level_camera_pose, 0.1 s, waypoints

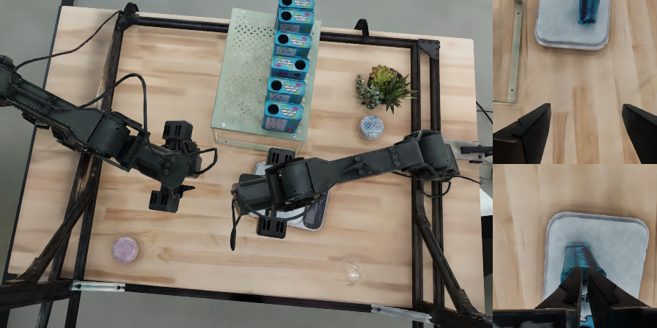R 60 868 110, -16 99 5, 15 -2 99, 4. L -111 818 150, 49 87 -6, -14 1 -99, 53. Camera 1010, 1 98 21, 100 -1 0
R515717277484599505515498599004 L472704287549587494486501401053

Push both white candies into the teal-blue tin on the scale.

R515717278484599505515497599003 L472704287549587494486501401054
